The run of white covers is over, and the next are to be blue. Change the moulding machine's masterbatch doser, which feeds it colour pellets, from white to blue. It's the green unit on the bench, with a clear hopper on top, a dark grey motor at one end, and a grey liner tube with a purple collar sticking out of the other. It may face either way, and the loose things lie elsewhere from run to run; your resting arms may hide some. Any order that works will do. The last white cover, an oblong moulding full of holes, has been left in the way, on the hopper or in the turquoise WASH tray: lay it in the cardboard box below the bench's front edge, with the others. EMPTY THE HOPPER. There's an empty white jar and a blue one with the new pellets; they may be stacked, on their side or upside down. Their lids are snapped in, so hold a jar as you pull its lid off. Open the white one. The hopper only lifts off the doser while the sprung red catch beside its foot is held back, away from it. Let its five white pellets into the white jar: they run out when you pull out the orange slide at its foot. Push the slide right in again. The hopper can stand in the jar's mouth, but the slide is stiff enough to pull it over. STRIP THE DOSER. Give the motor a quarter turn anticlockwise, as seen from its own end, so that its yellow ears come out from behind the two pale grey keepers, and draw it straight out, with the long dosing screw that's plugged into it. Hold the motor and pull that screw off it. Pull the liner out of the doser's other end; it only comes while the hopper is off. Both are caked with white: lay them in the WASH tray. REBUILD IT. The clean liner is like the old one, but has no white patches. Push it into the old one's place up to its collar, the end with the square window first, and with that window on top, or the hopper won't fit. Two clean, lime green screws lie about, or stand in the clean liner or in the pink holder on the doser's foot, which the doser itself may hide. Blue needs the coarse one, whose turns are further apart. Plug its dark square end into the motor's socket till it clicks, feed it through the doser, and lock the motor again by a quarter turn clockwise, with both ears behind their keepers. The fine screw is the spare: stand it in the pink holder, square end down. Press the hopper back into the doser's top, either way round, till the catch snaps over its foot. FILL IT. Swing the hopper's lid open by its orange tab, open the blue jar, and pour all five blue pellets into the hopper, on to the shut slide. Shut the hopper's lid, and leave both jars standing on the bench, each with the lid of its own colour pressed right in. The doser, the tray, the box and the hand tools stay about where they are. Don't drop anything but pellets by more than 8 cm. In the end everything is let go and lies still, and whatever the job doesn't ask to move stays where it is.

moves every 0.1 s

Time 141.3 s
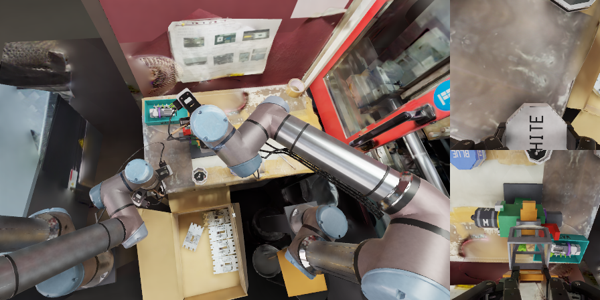C570 R493669341491588547402500481029 L447746291499600500549501413068

R494477534473501495490
R494483536473501495490
R494487538473501495490
R494494539473500495490
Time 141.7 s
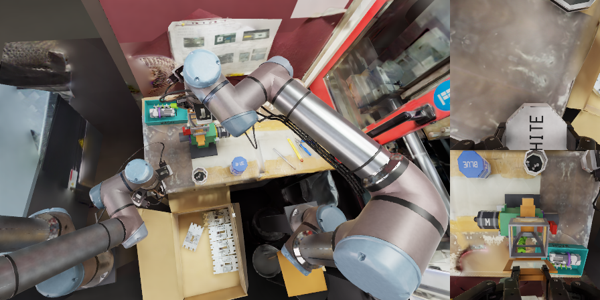C570 R491664349495596526402500481029 L447746291499600500549501413068

R494499540473500495490
R494504536475500495490
R494508531478500495490
R496508522484500496490
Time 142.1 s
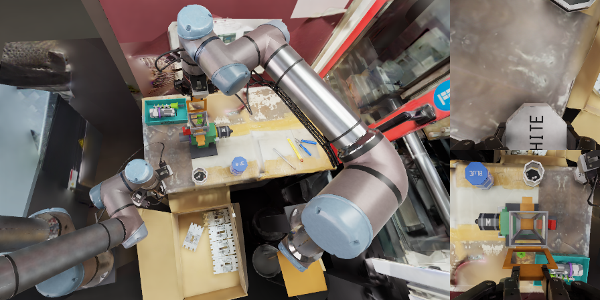C570 R490664358498600508402499481029 L447746291499600500549501413068

R498507513489500497490
R499505506494500498521
R500504502497500499522
R500503500498500499522
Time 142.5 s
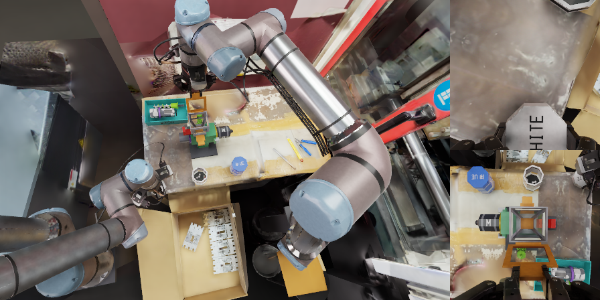C570 R489665361499600500402499481030 L447746291499600500549501413068

R500503499499500499522
R500497499499500499520
R500489500
R500477500
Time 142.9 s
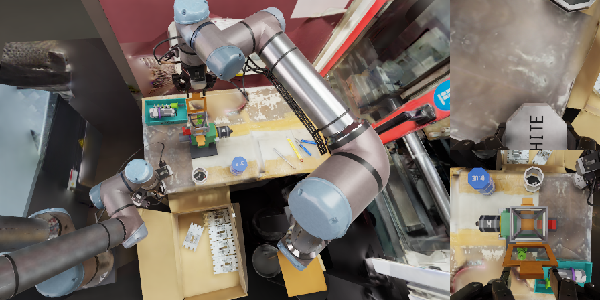C570 R489664361500600499402500481051 L447746291499600500549501413068

R500467500
R500466500
R500468500
R501477500
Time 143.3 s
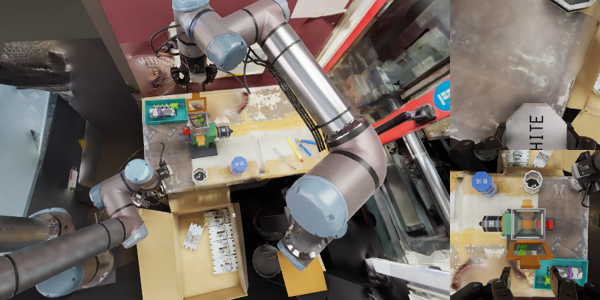C570 R489657361500600499402500481051 L447746291499600500549501413068

R501486499
R501492499
R501496500
hold
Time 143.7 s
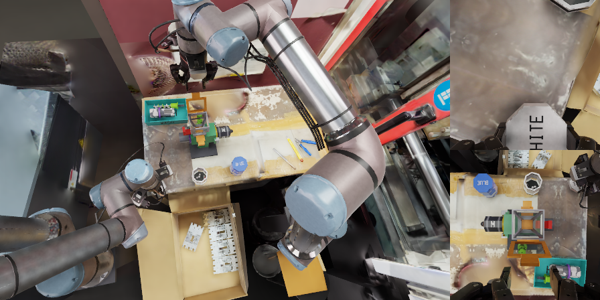C570 R489654361500600499402500481051 L447746291499600500549501413068

hold
hold
hold
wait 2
R504498495500501500537
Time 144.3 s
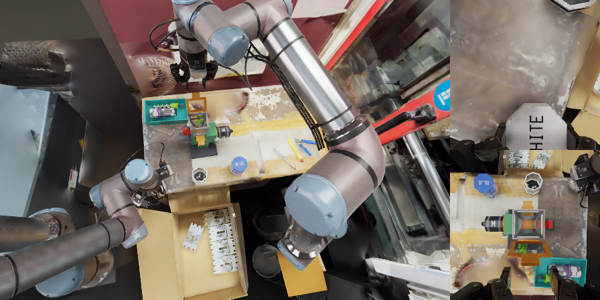C570 R489654361500600499402500481051 L447746291499600500549501413068

R509495490500501501537
R524489476500504500537
R538482464501506501537
R555485448501511500526
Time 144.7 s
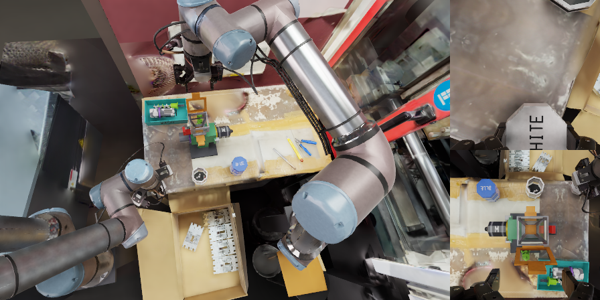C570 R492653358500600499401500483077 L447746291499600500549501413068

R567490436501515500511
R574507430500519500500 L500494500
R578523427500522500500 L500487500
R574544430500525500500 L503468501
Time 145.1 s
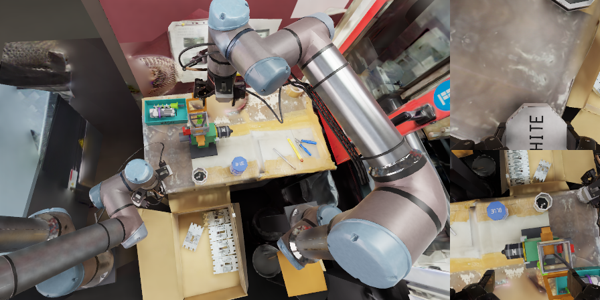C570 R508651343500600499400500496088 L447746291499600500549501413068

R570561434501527500500 L508451503500499499490
R561577441501528500500 L528439508500496499490
R555588448501528500500 L548433513500493499490
R547598456501528500500 L568436518499490499490
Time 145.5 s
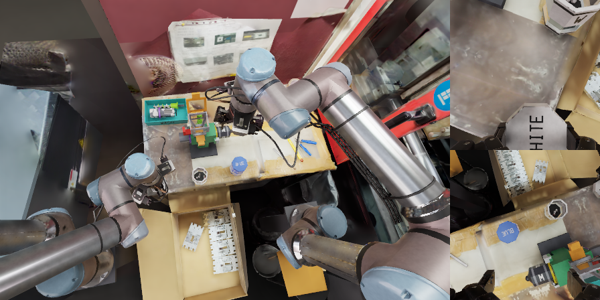C570 R524666328500600499402501518088 L451735292499600500551501414068

R541604461501527500500 L583440522499489499490
R534608468500526500500 L593448524499488500490
R529611472500524500500 L600455526498487500490
R522607478500521500500 L595473524499488500490
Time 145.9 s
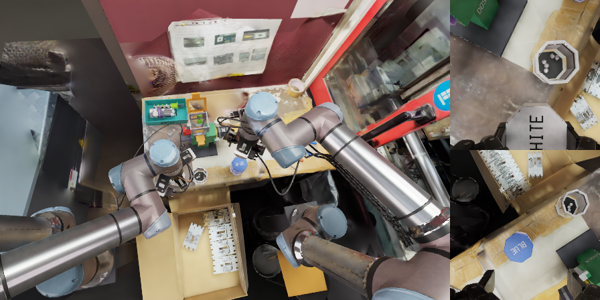C570 R534691319501600500408501539088 L471721298500600500558500419068

R517601482500517501500 L589489522499490500490
R512582487500513501500 L566504516499492500490
R508564491500509500500 L546514511499495500490
R505542494500506500500 L527514506499497500490
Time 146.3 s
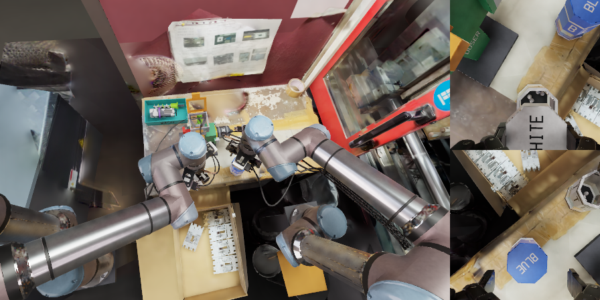C570 R537715316500600500414500552088 L491720303499600498565499424068

R503525496500503500500 L516510503
R502514497 L508505502
R501507498 L505502501
R501504499 L503500500
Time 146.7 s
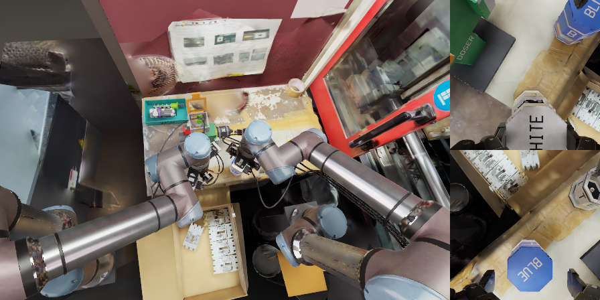C570 R538720315500600500415500553088 L493722303499600498566499425068

R501502499 L502499500
hold
hold
hold
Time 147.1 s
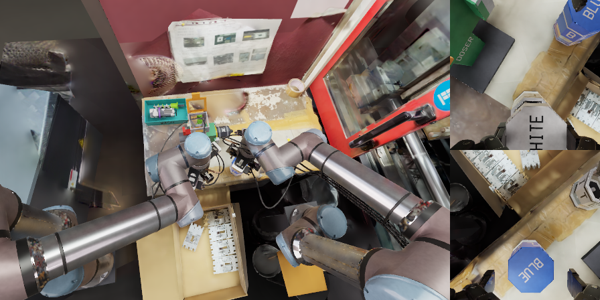C570 R538720315500600500415500553088 L494722303500600498566499425068

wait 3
L499504501501501500490
L499507502502501500490
L499512502
L499516502
L499517501
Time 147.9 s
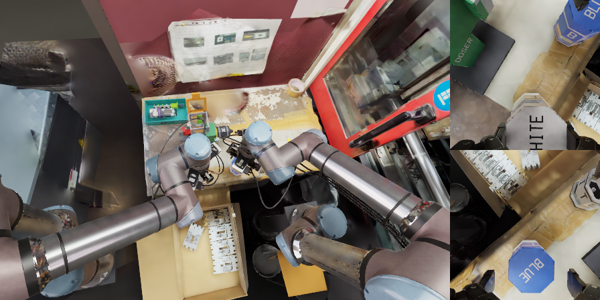C570 R538720315500600500415500553088 L494723304500600499565499424068

L499516501
L499515501
L499514501
L499513500
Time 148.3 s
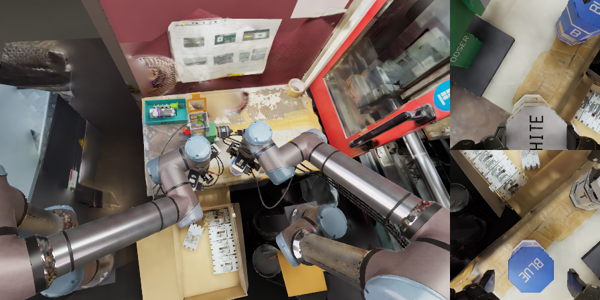C570 R538720315500600500415500553088 L494727304500600500565500424068

L499513500
L499510500
L499508500
L499505500
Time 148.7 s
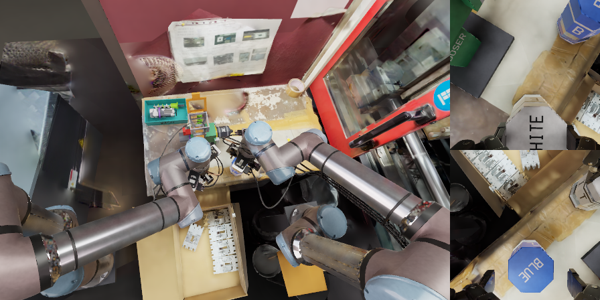C570 R538720315500600500415500553088 L494729304500600500565500424068

L499504500
L499503500
L499503500
L499502500
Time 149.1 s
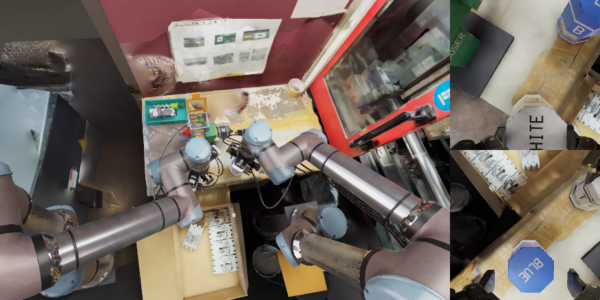C570 R538720315500600500415500553088 L494729304500600500565500424068

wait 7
L500501500
L500502500
L500504500
L500505500
L500505500
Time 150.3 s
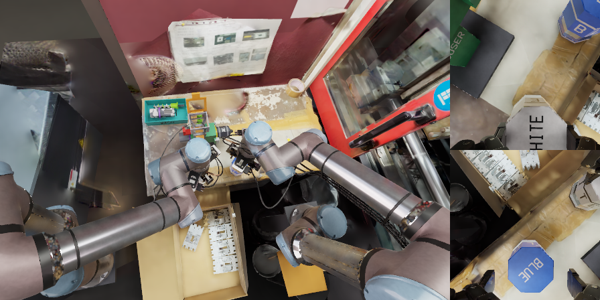C570 R538720315500600500415500553088 L494730304500600500565500424068

L500504500
L499504500
L499504499
L499504499
L498504499
L498503499
L498503499
L498503499
L498503499
L498503499
L498503499
L498503499
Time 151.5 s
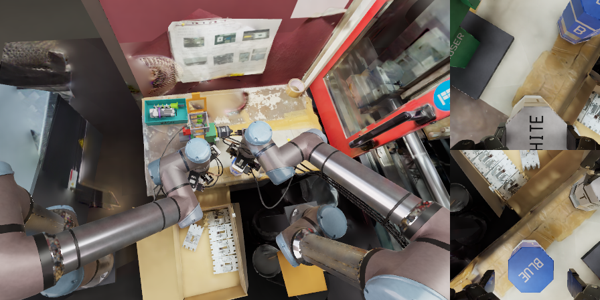C570 R538720315500600500415500553088 L494730304500600500565500424069

L499502500500500500519
L500500500500500500519
L500500500500500500519
L500500500500500500519
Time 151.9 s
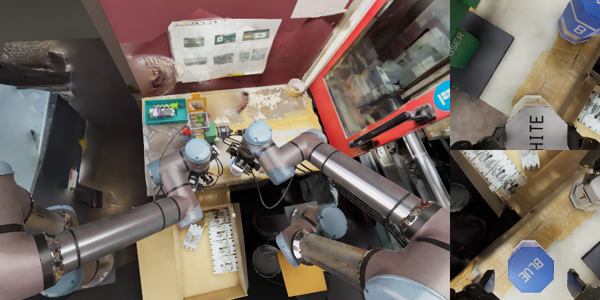C570 R538720315500600500415500553088 L494730304500600500565500424073

L500492500500500500515
L500485500
L500469500501503500500
L500454501502506499500
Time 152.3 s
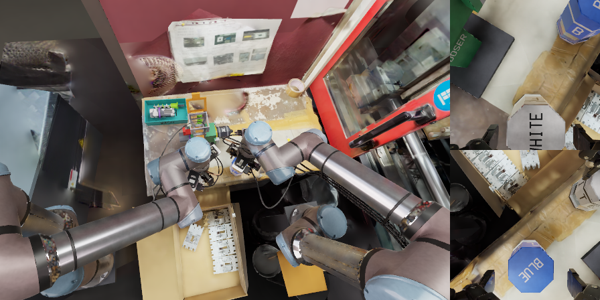C570 R538720315500600500415500553088 L494727304500600500565500424087

L502453501509522498500
L504457501515538497500
L508465501521552497500
L510474501526561499500
